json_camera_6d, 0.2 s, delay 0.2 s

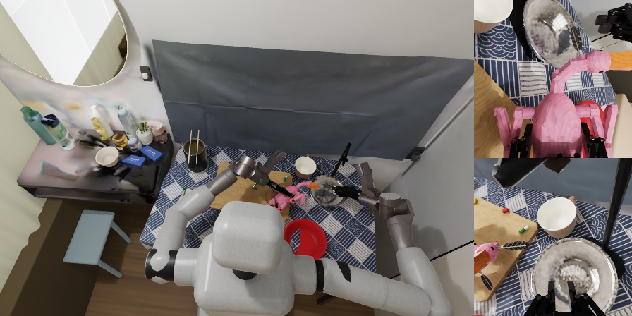R 437 133 1232, -44 -15 88, 89 -17 42, 16. L 226 164 1248, 77 49 41, 40 13 -91, 62. Camera 1243, 0 -56 -83
{"right": {"position": [0.437, 0.133, 1.232], "rotation": [-0.085, -0.975, -0.205, 0.892, -0.166, 0.420], "gripper": 0.016}, "left": {"position": [0.226, 0.164, 1.248], "rotation": [0.498, -0.862, 0.095, 0.398, 0.130, -0.908], "gripper": 0.062}}

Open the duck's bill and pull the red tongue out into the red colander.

{"right": {"position": [0.357, 0.122, 1.171], "rotation": [-0.244, -0.813, -0.529, 0.822, -0.463, 0.332], "gripper": 0.002}, "left": {"position": [0.235, 0.163, 1.261], "rotation": [0.565, -0.816, 0.122, 0.439, 0.173, -0.882], "gripper": 0.021}}
